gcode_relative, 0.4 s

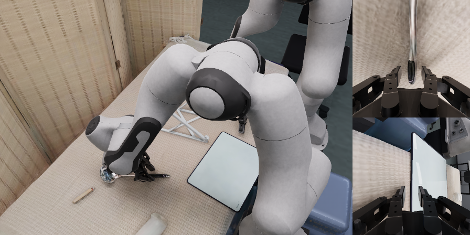R 191 -142 33, -24 78 -58, 7 61 79, 25. L 438 220 29, -43 -20 -88, 45 -89 -1, 37. Camera 119 638 959, 29 -58 -76, -89 -45 0

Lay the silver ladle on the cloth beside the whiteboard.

T1 G91 G1 X0.0 Y0.0 Z0.0 A0.0 B0.0 C0.0 S24.6
T2 G91 G1 X0.2 Y0.5 Z-4.7 A-0.1 B0.0 C0.1 S0.1
